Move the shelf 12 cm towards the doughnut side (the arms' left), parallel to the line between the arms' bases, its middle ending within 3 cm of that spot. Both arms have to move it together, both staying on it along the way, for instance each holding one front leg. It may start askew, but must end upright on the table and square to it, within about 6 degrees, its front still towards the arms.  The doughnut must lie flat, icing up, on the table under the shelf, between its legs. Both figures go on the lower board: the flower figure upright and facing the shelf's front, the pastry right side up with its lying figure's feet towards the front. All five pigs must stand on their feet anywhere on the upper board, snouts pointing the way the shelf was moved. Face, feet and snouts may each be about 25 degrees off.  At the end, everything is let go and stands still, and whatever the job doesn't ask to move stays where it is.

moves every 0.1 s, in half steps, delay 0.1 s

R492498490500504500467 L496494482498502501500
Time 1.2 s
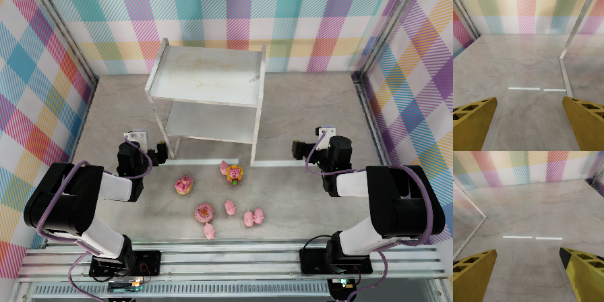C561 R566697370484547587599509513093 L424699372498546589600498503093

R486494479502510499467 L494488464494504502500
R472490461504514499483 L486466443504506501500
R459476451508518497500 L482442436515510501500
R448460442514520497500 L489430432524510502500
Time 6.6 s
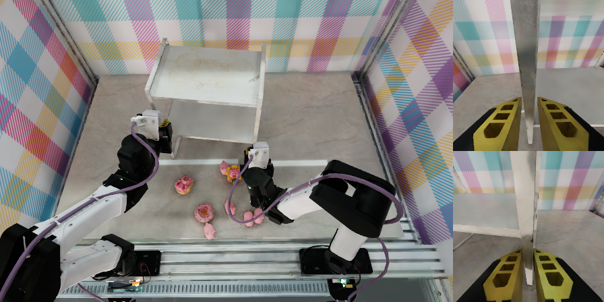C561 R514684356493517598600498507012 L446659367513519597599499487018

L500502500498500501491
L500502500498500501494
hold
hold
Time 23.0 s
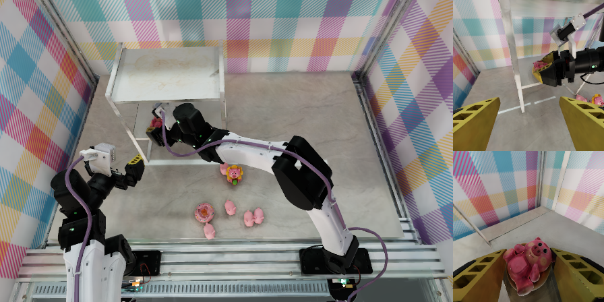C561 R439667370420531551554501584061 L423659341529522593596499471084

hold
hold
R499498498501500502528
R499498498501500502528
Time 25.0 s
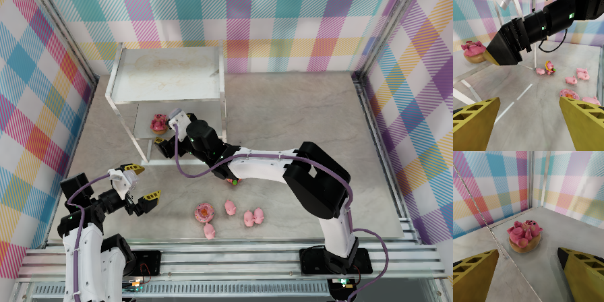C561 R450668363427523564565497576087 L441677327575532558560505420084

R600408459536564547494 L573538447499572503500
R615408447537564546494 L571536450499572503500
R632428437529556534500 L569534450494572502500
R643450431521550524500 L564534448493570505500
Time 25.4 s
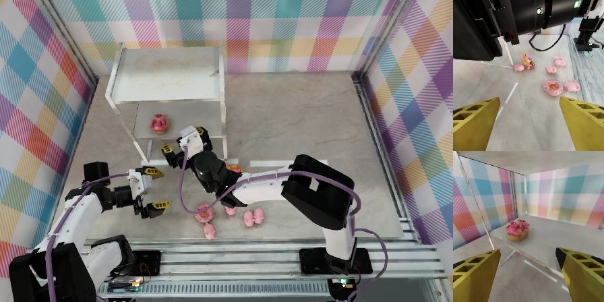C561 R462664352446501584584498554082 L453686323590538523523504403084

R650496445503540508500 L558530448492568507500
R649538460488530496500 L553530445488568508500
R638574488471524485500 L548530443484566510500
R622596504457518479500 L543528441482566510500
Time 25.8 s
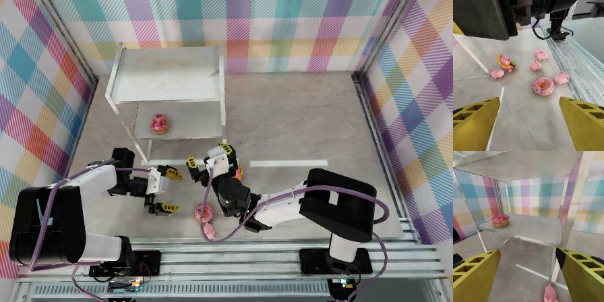C561 R483669343459503591591497541082 L462691322589545492487507401084

R593582516458514483500 L538526444484558510500
R578570523459510487500 L533524450484550510500
R555556517473504490500 L527520444480532505500
R544548510483500493500 L525518438473516503500
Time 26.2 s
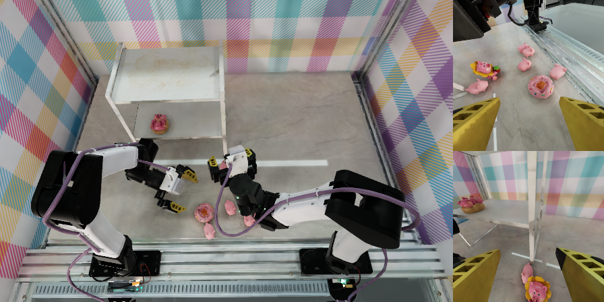C561 R495675347468517593594499533082 L468696322582551473463509407084

R528536501490498495500 L513510440473508501500
R516522498492496496500 L507506447473502501500
R508512499496496499500 L499504449471500502500
R508510499496496499500 L499504448469500502500
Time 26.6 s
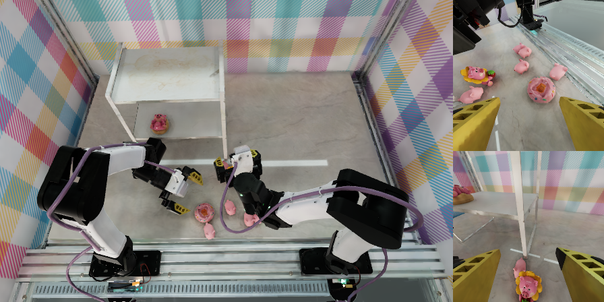C561 R498679347469521593595498532082 L471698321580552469458511410084

R508510499 L498502446469500502500
R508510499 L498502446469500502500
R506506500 L498500452471500502500
R504502499 L498494465477500500500
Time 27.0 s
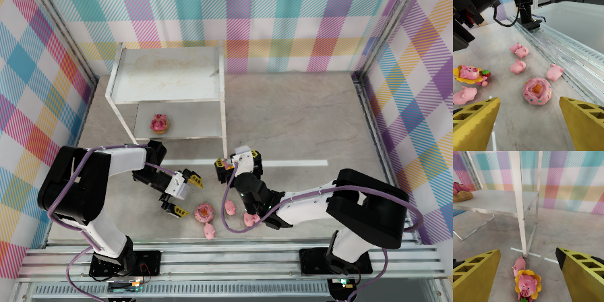C561 R499681348468523592594498533082 L471699318579551466458505410084

L500490475482498498500
L500490483487498498500
L500492489493500498500
L501494496
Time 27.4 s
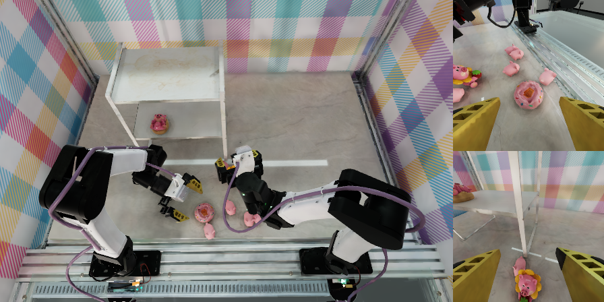C561 R499680347467522592594499534082 L471698314579548463458498409084

R502504499
R502504499
hold
hold
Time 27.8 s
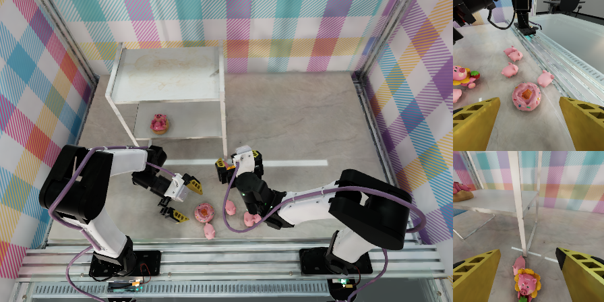C561 R499680347467523592594498534082 L471698314580547462459497409084

hold
L501500504
L501500504
hold
L499500504
L499500504
L524524513508498497500
L548546521511494496500
L546552511508494497500
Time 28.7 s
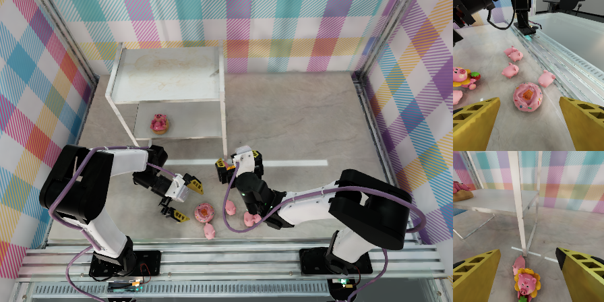C561 R499681347467523592594498534082 L473700314579548463457501410084

L533548503500494500500
L522536509500492500500
L522532507499494498500
L516532497496496499500
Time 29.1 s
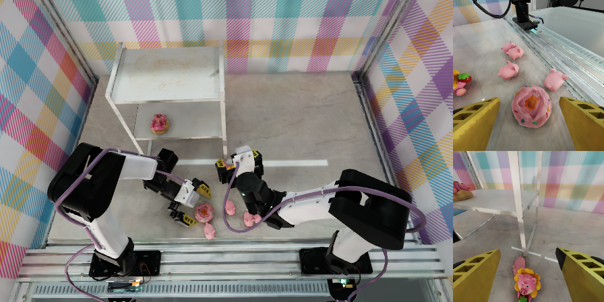C561 R499681347467523592594498534082 L477705313579549463457501410084

L513532489492496501500
L508524493494496500467
L506514498496496499467
L504508505497496499482
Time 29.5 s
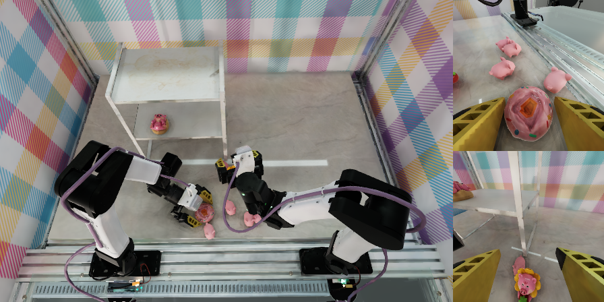C561 R499681347467523592594498534082 L479709312579548462457499410063

L503508503498496501490
L503508501498496501490
L501508502498496501490
L497496491492498503490
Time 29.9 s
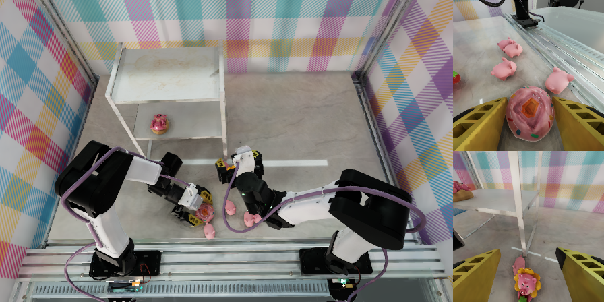C561 R499681347467523592594498534082 L479709312580548462458499409063

L491482480486500507490
L485450480486502507490
L479418482486502507490
L484404510503500501490
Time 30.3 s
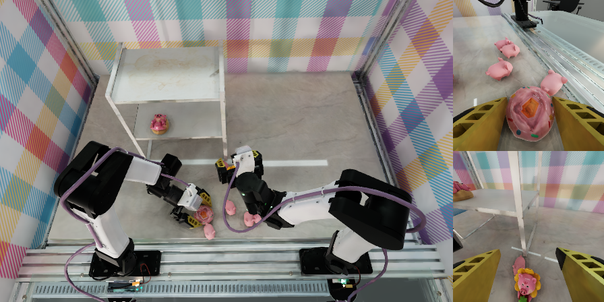C561 R499681347467523592594498534082 L478707309578547459458492410063

L492406532517500494490
L490438525513498495490
L489464512508500499490
L491478503
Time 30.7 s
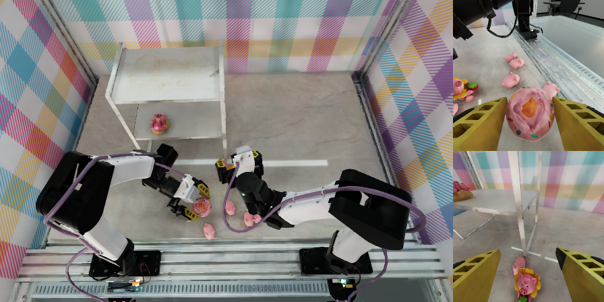C561 R499681347467523592594498534082 L478696312580547461458496409063

L494480506
L494480508506500500490
L495480510508500499490
L497484510508500499490
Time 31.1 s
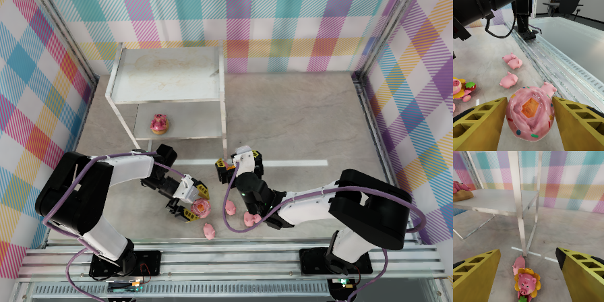C561 R499681347467523592594498534082 L477696312579547461458495409063

L498490507506500500490
L499498503
hold
hold
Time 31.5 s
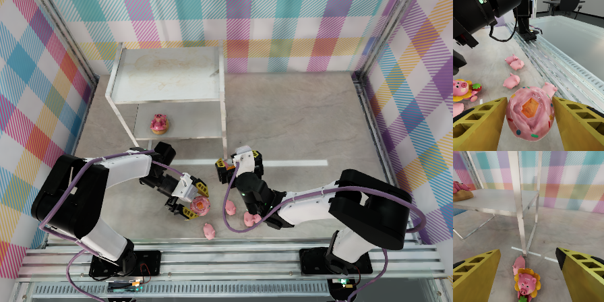C561 R499681347467523592594498534082 L477694312579548462458498409063

hold
hold
L497506529503484501490
L492512556506468504490
L484518576508452506490
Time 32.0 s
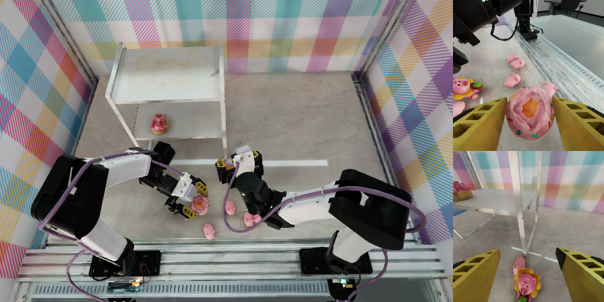C561 R499681347467523592594498534082 L476694314580548465461498408063

L478524578506442506490
L475524579502434506490
L473520586503430503490
L472512590504426499490
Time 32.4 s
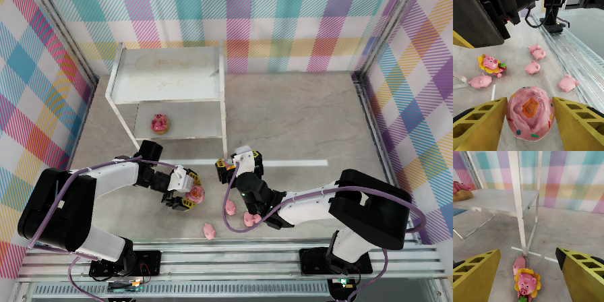C561 R499681347467523592594498534082 L472696324585552489488500401063

L470506591505424496490
L472500590506422494490
L472494590509422490490
L472490590512420487490
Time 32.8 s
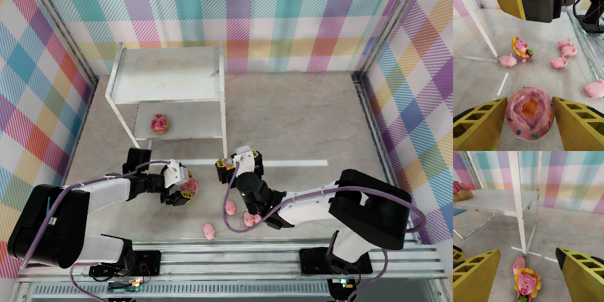C561 R499681347467523592594498534082 L466700334581554521527498404063

L470484589516418486490
L472478588518416485490
L473472586522416484490
L477474580521418482490
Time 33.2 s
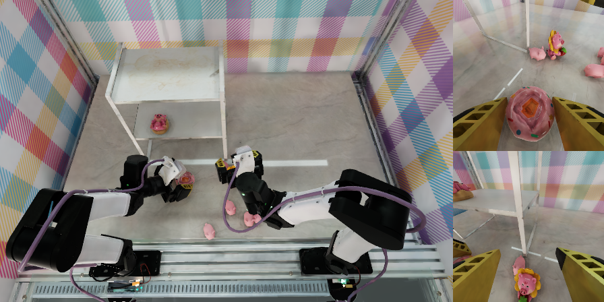C561 R499681347467523592594498534082 L461703343568553550560498420063

L473480575519416483490
L471482567519414483490
L469478564522414484490
L465480559524414485490
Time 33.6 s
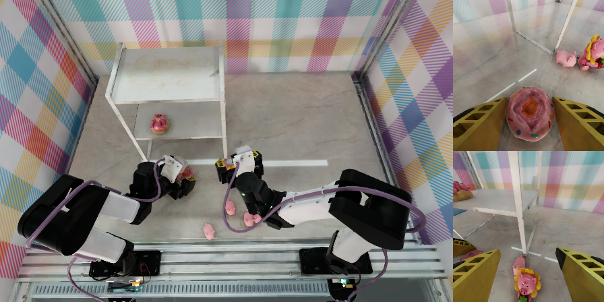C561 R499681347467523592594498534082 L459706348551554567580498441063

L462482556525412487490
L461480552526412489490
L460482550525410491490
L465486546523414492490
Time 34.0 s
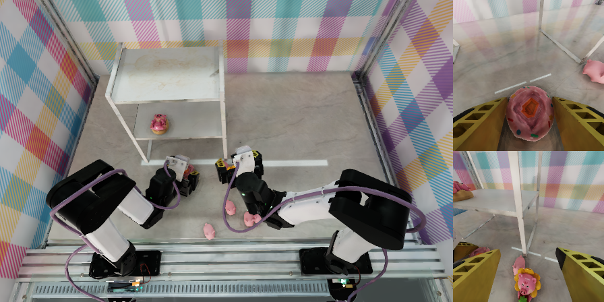C561 R499681347467523592594498534082 L458709353526551582595500469063

L474490541523420494490
L481494549520440495490
L488498555518458496490
L483502559513474495490
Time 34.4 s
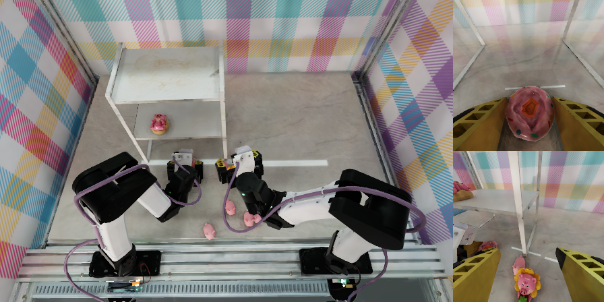C561 R499681347467523592594498534082 L459708361500544590600501499063

L481506562509484497490
L477508555508486497490
L484510546506492498490
L490508533504494499490
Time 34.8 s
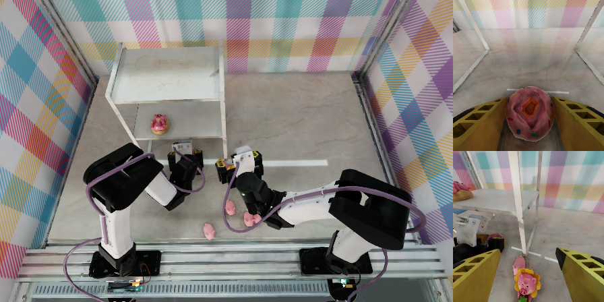C561 R499681347467523592594498534082 L457709371495542590600499506063

L492508524504496499490
L492510513
L494510506
L496510501
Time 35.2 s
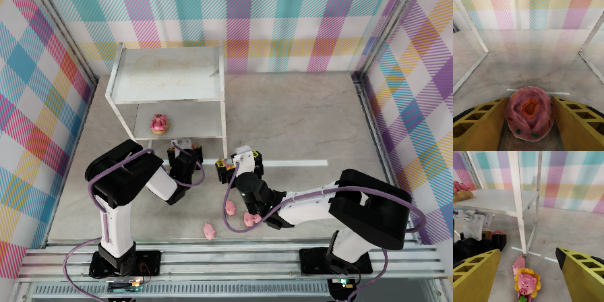C561 R499681347467523592594498534082 L456709373494542590600499507063

L496508501
L496508501504496501490
L496510499
L495510498
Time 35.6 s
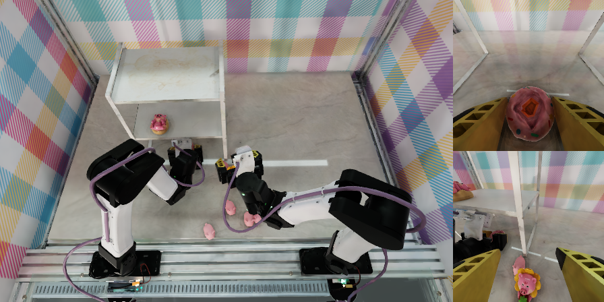C561 R499681347467523592594498534082 L456708374494541591600499507063

L494510496
L495510493
L495510493
L495510493
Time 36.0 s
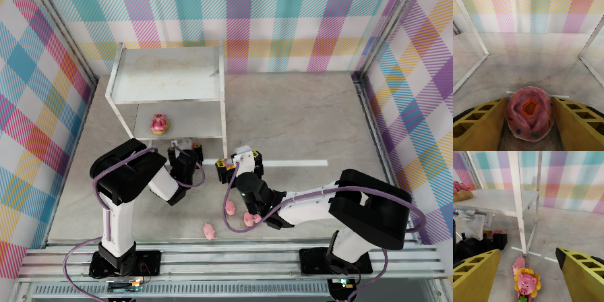C561 R499681347467523592594498534082 L456708374494539592600498508063

L494510494
L494510494
R510504486497506499500 L494510494497498503529
R517510471494510496500 L494510494497498503529
R525510445494516496500 L497502497500500500518
R534506427495520498500 L502494499
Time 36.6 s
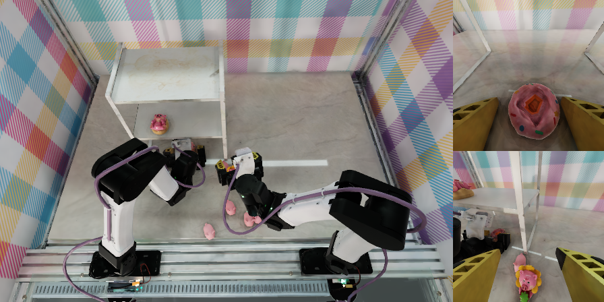C561 R499682343467525591594499534082 L455710374491541591600500510090

R537514411498526501500 L504494499
R538526404499530503500 L504496499
R533556425499532498500 L504494488501502497500
R532576451501536496500 L503492478501500497500
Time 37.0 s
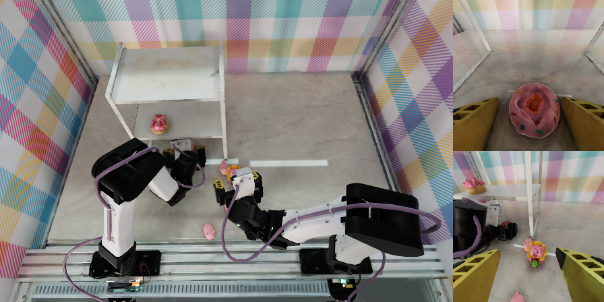C561 R498683329469526591595504532082 L455710373491540591600500510090

R526578495500538489500 L498492458499496498500
R510560524501536491500 L497492442498494501500
R504524535505528496500 L493494420495488504500
R507512538506520494500 L488496405493484509500
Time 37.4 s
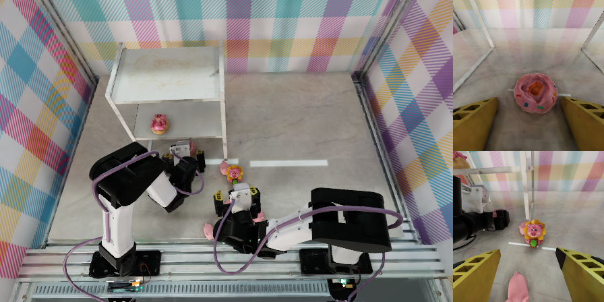C561 R498695326480530593598502520082 L455710367491541591600499510090

R518506528507514491500 L466480396491480512500
R512500517507510491500 L443464393490478514500
R507496508507508491500 L419448414494476513465
R509498507507506489500 L412432437497476510465
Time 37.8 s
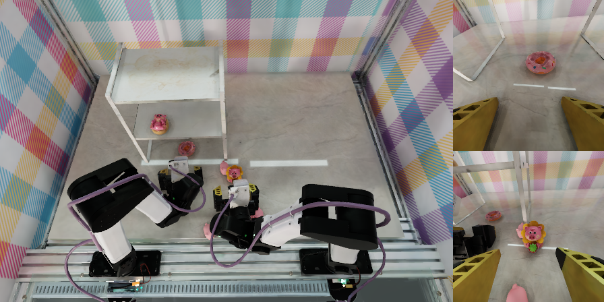C561 R498697329484530594599504516082 L451708350486547587599506513081

R509498507507506489500 L407428458499476504482
R511498507507506489500 L405428465498476505500
R510498505505506490500 L400428474497476503500
R506496506504506494500 L399428478496476501500
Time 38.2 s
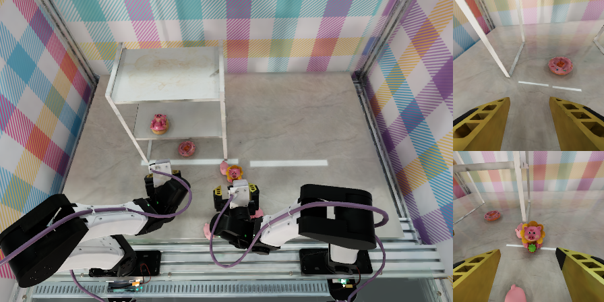C561 R499697329485529595599501515082 L439697342478548585597507521055

R504498505502504495500 L414428486499480496500
R505502502 L432430492501486496500
R506504498 L456430503508492493500
R504504499 L473422514518494490500
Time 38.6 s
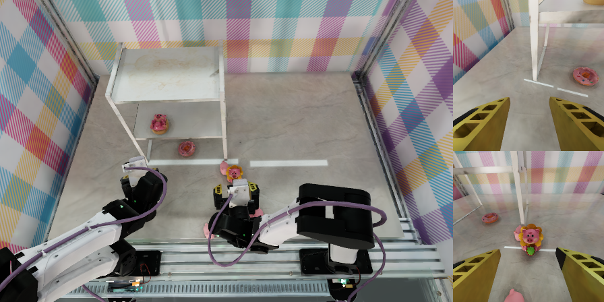C561 R499696330488527596599500513082 L424690339468550581594506533055

L491432518518498490500
L502440518516500492500
L507446519516500492500
L507446519516500492500
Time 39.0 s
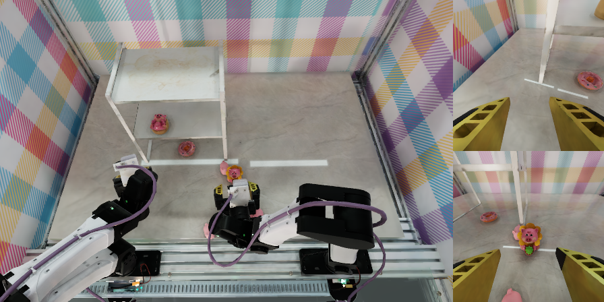C561 R500697330488527596599498513082 L421687338468550580594505535055

L507446521518500491500
L507444521518498491500
L507452519516498492500
L504468511513498493500
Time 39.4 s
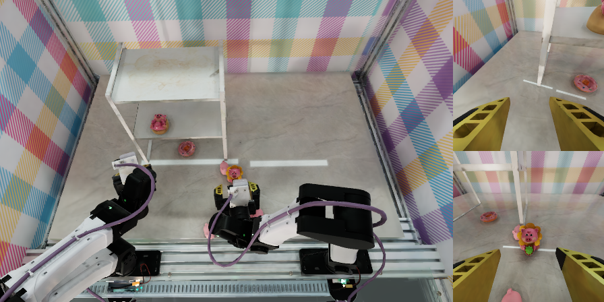C561 R500697330488527595599498513082 L422683340469548582594502534055

L500484506508498497500
L499490504506498498500
L499494504
L499496503
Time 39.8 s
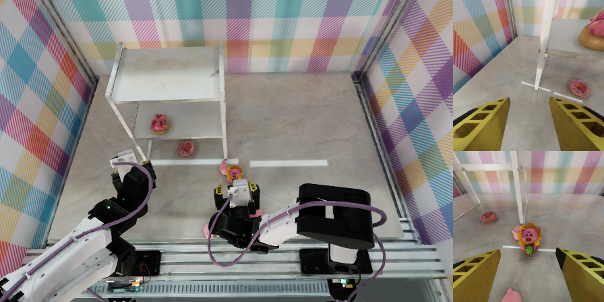C561 R500697330488527595599498513082 L422681341470546583594499534055

hold
hold
hold
hold
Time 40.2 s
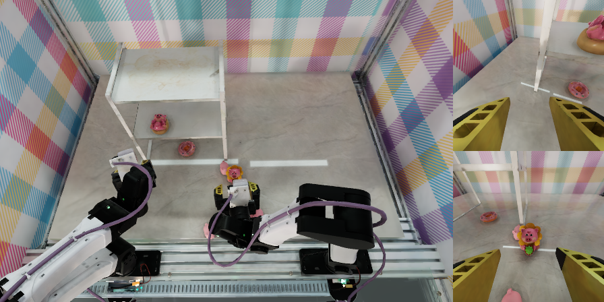C561 R500697330488527595599498513082 L422680341470545584594499535055

hold
hold
hold
R487502530502496506500
R474502560504492511500
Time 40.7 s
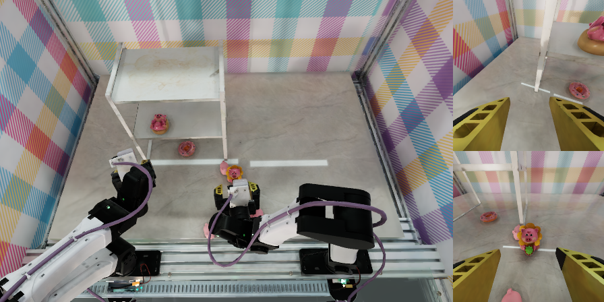C561 R499696331488527596599498513082 L422680341469545584594499535055

R480518575503494508500
R487528570501492502500
R486522550501492502500
R483514538501492502500
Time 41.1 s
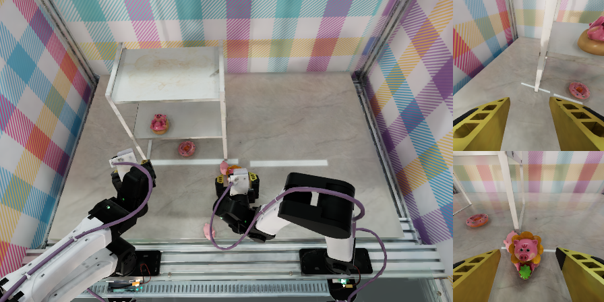C561 R501702343491528596599497510082 L422680341469545584594499535055

R480504522499494504500
R479498514500494506500
R479494507500496506460
R483496506502496506460
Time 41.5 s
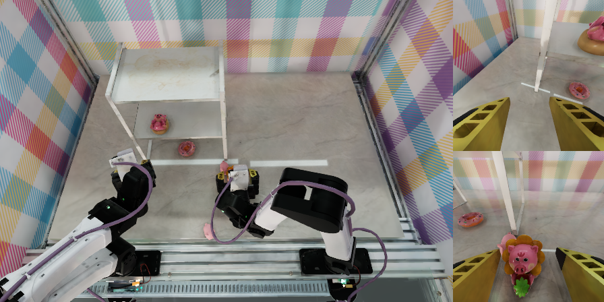C561 R501703345490528595599497511062 L422680341469545584594499535055

R485496505501496504465
R487498505501496504471
R487496505501496504471
R487496505502496506471
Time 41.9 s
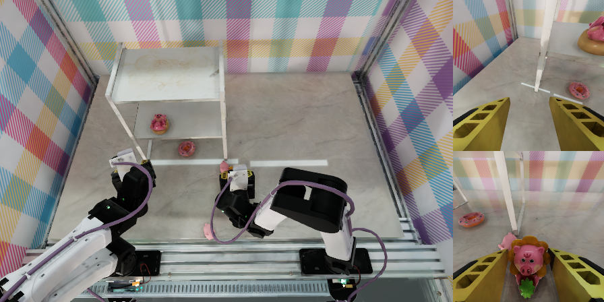C561 R500703345490528595599497511057 L422680341469545584594499535055

R497494499498500501490
R508492493496504495490
R518478462497506492490
R527462433497508492490
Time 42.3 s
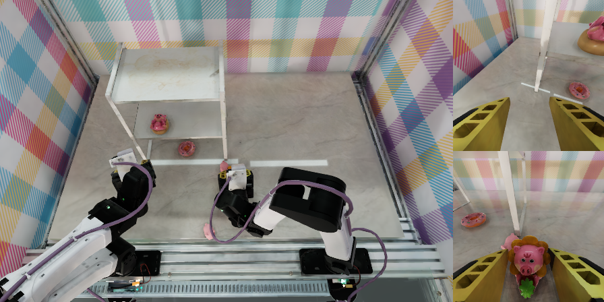C561 R499703345489529595599497512057 L422680341469545584594499535055

R520448417502504499490
R513440417505502507490
R525464449505506502490
R536482475504510499490
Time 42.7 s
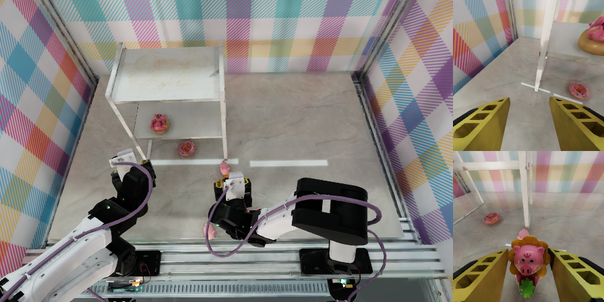C561 R495695333483529594598501518057 L422680341469545584594499535055

R540492492505512496490
R537490496505512496490
R533488497506510498490
R530488496506510498490
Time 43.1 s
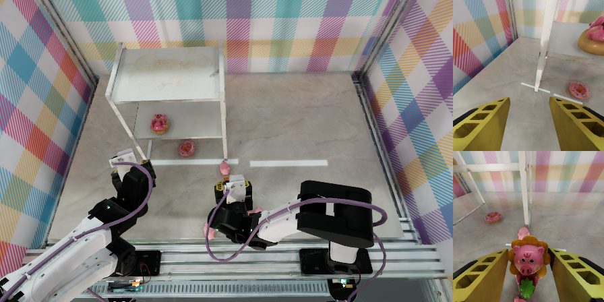C561 R497696332486530594599499515057 L422680341469545584594499535055

R524486496506508498490
R514488497
R508494497
R503500497
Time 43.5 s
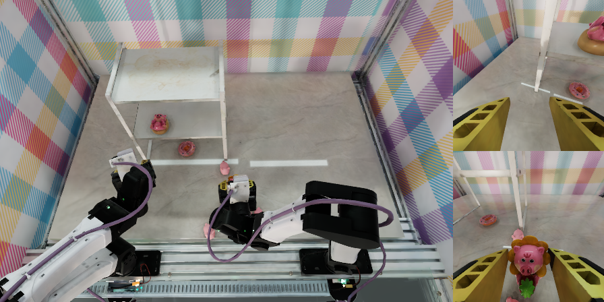C561 R500694332489527596599499512057 L422680341469545584594499535055

hold
hold
hold
hold
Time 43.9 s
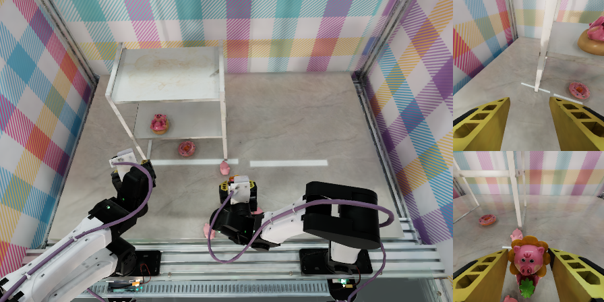C561 R500694332489527596599498512057 L422680341469545584594499535055

R496490499498498494490
R494480500495498487490
R479454501497500486490
R459430504499498490490
R441404508500498494490
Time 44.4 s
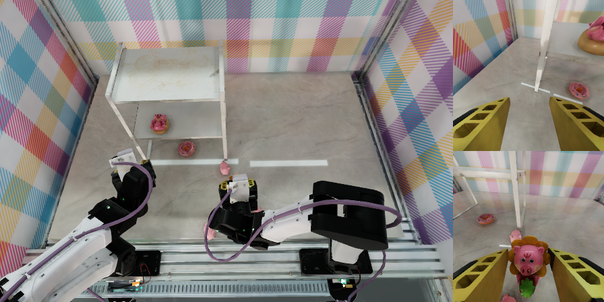C561 R498689332490529595599493512057 L422680341469545584594499535055

R438390509502498493490
R426378518502498493490
R420374526504498494490
R415376542507496495490
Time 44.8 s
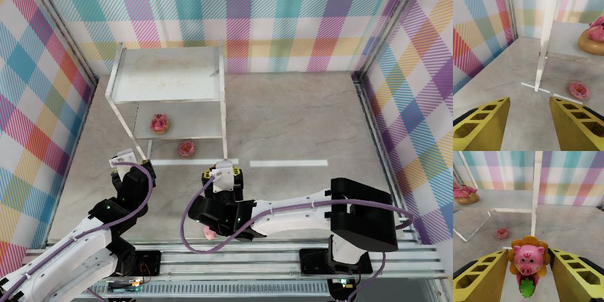C561 R487672334489527596599497512057 L422680341469545584594499535055

R414386558507496495490
R422424580508496493490
R428458597508496493490
R446504595504494492490
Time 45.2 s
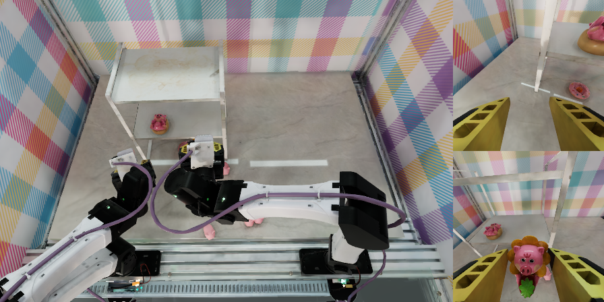C561 R475651344490520597599501510057 L422680341469545584594499535055

R453524589503492497490
R462528568499490498490
R465526557498492501490
R466514535499490503490
